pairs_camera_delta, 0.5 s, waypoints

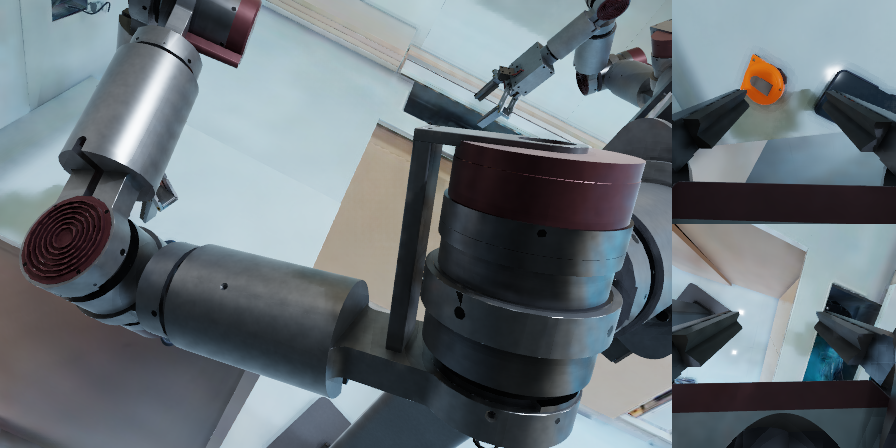R 351 -277 1185, -54 44 72, 10 -82 57, 82. L -313 -39 704, -41 51 75, 75 66 -4, 82. Camera 621, 35 -66 -66

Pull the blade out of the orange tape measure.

L: position x=-39 y=-33 z=+32 rotation rx=-10.4 ry=+8.3 rz=+24.0
